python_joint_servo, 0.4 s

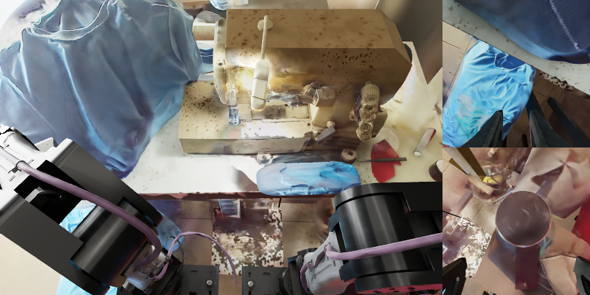R joints -85 88 19 4 -15 -28, 66 -381 -5, 29 -38 -88, -80 -60 -1, 88. L joints 59 83 55 -51 9 28, 168 357 118, 23 8 -97, 49 -87 4, 22. Camera -80 0 714, 52 4 -85, 3 -100 -2
right.servo_j([-1.479, 1.539, 0.336, 0.071, -0.259, -0.494])
right.gripper.move(0.088)
left.servo_j([1.034, 1.456, 0.968, -0.888, 0.158, 0.490])
left.gripper.move(0.022)

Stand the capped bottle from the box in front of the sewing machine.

right.servo_j([-1.491, 1.537, 0.341, 0.059, -0.262, -0.479])
right.gripper.move(0.090)
left.servo_j([1.038, 1.436, 1.006, -0.850, 0.168, 0.497])
